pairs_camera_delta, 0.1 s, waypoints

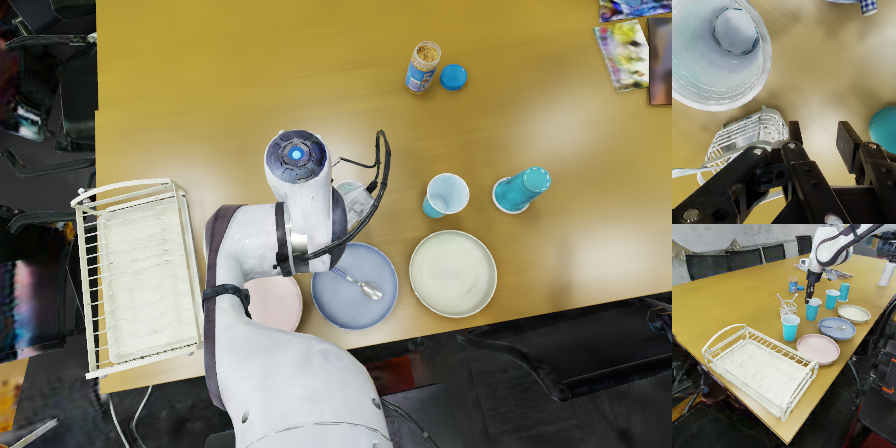R -64 -37 726, -4 12 99, -71 70 -12, 32. Camera 864, -2 -22 -98

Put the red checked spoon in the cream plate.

position x=-10 y=-56 z=-1 rotation rx=+6.0 ry=-6.3 rz=+4.4 grip=+1
